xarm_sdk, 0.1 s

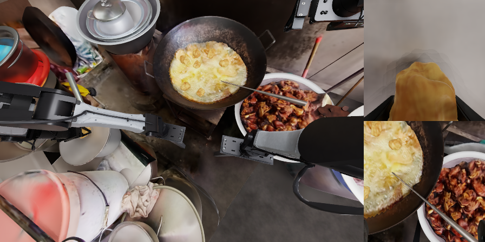R 304 -209 542, 50 6 -87, 12 -99 0, 98. L -105 606 253, 17 4 -99, 47 -88 5, 49. Camera -84 4 798, 26 19 -95, 24 -96 -12
right.set_servo_cartesian([303.7, -209.3, 542.0, -179.8, -30.1, 6.5])
right.set_gripper_position(846)
left.set_servo_cartesian([-105.0, 606.2, 253.2, 177.2, -9.4, 28.4])
left.set_gripper_position(428)

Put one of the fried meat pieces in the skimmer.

right.set_servo_cartesian([303.8, -209.2, 542.0, -179.8, -30.2, 6.6])
right.set_gripper_position(850)
left.set_servo_cartesian([-104.4, 616.8, 251.0, 179.0, -11.3, 28.1])
left.set_gripper_position(572)
